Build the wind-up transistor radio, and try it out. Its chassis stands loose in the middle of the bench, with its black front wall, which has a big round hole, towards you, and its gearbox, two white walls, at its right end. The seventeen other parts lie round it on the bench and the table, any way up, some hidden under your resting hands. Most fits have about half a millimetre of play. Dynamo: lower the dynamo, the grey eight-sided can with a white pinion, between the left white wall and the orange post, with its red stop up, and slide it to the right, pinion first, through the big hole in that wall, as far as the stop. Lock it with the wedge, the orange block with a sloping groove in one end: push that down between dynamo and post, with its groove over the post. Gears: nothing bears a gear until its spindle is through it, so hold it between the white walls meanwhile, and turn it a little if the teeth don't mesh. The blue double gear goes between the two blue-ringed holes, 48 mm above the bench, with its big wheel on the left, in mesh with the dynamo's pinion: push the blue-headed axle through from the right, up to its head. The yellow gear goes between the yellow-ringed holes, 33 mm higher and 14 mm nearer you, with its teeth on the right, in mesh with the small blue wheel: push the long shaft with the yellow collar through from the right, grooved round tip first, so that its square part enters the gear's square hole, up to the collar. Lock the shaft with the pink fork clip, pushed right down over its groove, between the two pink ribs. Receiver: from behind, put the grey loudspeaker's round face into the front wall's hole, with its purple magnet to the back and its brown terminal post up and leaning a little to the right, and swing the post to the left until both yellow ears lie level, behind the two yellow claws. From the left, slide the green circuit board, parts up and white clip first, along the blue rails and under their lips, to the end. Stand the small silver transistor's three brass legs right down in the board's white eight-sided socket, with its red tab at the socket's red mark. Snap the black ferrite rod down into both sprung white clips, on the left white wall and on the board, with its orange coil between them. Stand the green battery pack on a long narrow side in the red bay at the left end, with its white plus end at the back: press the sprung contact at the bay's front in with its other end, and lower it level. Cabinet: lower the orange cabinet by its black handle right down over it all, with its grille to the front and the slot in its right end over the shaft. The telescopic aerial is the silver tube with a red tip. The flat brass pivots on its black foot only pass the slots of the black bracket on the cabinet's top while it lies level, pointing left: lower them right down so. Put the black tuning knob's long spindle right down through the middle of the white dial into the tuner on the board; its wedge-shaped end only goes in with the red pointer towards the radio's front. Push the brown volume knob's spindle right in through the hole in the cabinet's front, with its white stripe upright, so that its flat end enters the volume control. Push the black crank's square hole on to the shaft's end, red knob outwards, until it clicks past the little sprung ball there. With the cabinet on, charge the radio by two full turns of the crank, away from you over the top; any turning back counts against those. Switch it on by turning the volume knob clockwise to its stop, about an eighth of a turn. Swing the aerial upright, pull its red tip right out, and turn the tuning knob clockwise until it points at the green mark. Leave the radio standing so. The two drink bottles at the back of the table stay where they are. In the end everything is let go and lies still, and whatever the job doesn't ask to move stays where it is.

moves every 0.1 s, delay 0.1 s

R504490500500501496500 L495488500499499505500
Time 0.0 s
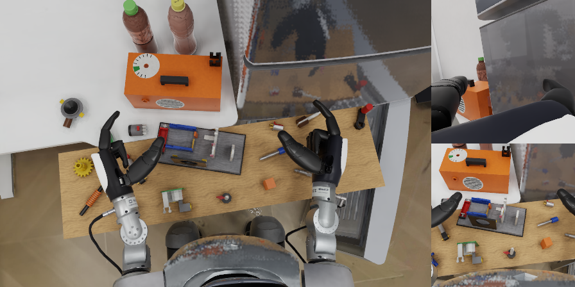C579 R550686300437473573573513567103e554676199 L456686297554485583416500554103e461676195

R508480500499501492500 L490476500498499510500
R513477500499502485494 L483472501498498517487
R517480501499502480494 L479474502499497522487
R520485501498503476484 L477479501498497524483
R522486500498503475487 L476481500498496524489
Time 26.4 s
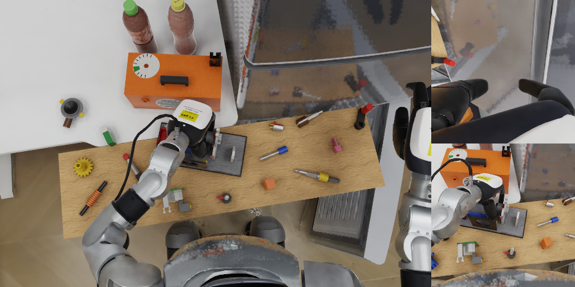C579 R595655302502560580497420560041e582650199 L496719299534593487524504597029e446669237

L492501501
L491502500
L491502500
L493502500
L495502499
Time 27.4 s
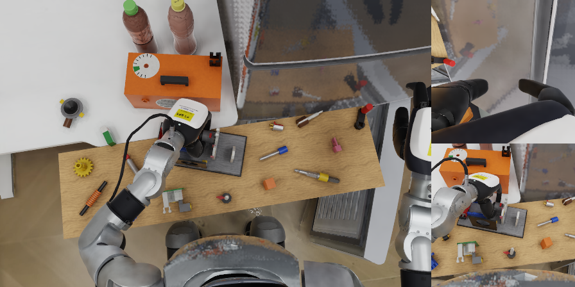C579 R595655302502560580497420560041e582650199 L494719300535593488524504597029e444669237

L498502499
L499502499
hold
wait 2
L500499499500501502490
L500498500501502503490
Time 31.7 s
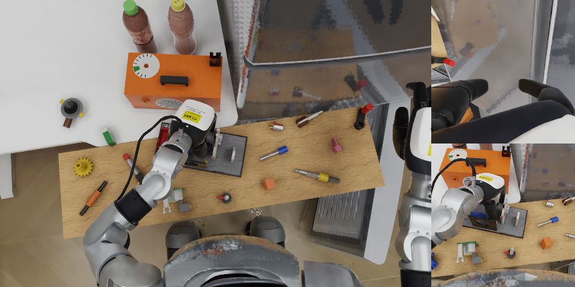C579 R595655302502560580497420560041e582650199 L497719299531594488525504597029e446670238

hold
L501500500500500500520
L500500500500500500520
L500500500500500500517
L499501500499500500506
L494502501
L494502501
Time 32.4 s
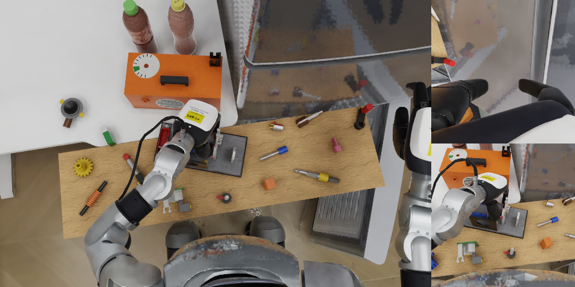C579 R595655302502560580497420560041e582650199 L499718299533594488527503596036e447670238

L494502501
L496501501
L497501501
hold
hold
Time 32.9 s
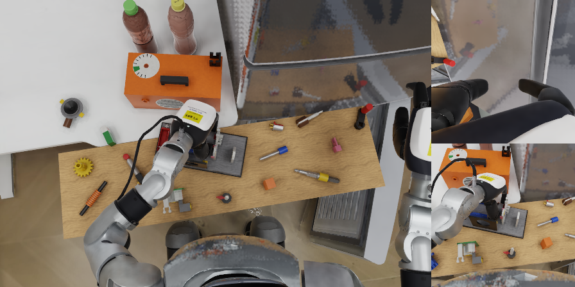C579 R595655302502560580497420560041e582650199 L498719299532594488526504597036e446669238

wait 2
L499494501
L497489501
L497482501
L498477502
L496472503
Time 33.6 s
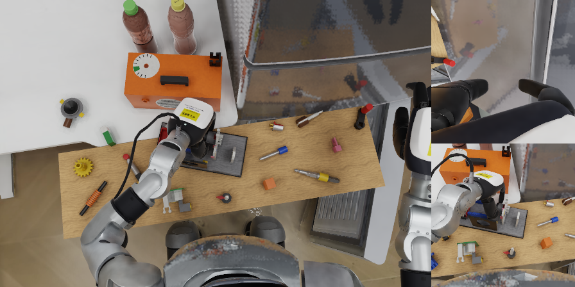C579 R595655302502560580497420560041e582650199 L496714299531594487526504597036e445667239

L495468503
L495458502501502500500
L496450500502504500500
L508456491503512499505
L520466482504518499505
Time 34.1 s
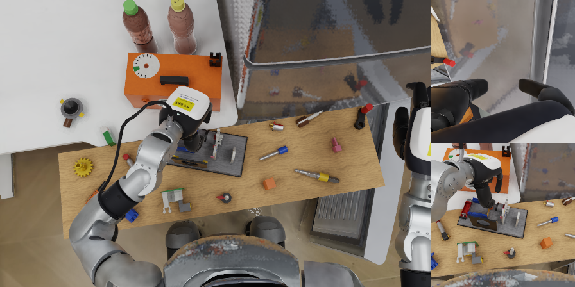C579 R595655302502560580497420560041e582650199 L494697299530595488530503595037e442663242

L530481475504522500505
L533489474505523501505
L523496482503515500500
L523499481503516500505
L527498479504518500505
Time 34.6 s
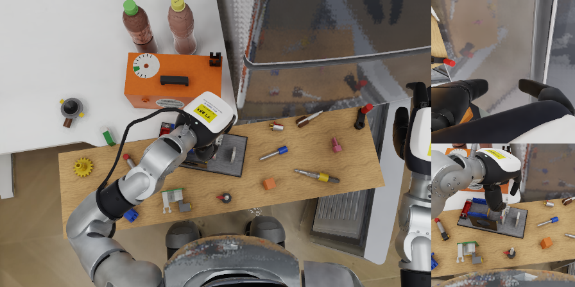C579 R595655302502560580497420560041e582650199 L505693291526595485555498584038e442661244

L534498473505523501505
L536498471505524501500
L535499471505524501500
L534499472505523501500
L521501482503515501500
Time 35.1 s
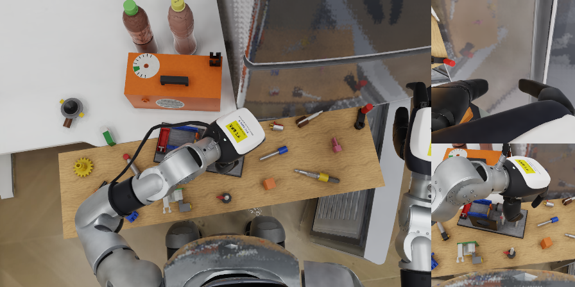C579 R595655302502560580497420560041e582650199 L520691280519597484580494559039e446661248

L520502483503515501500
L524502480503517501500
L530509476503520501500
L530517475503520501500
L520518482503515501500
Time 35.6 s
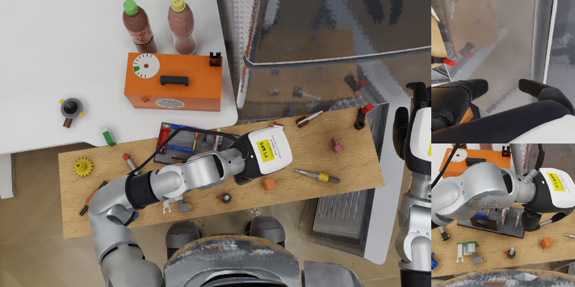C579 R595655302502560580497420560041e582650199 L531693271514598485593492536039e452661252

L513525488502510501500
L509529492501507500500
L508532493501505500500
L506528493500505500500
L505519494500503500500
